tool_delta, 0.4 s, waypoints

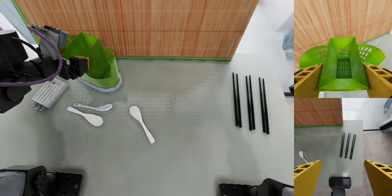R 359 231 195, 0 89 45, 100 3 -6, 93. L -244 367 337, 41 45 80, 88 3 -47, 77. Camera 543, -2 90 43, 100 3 0

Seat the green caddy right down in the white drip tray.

R500500500 L486499511498495497488
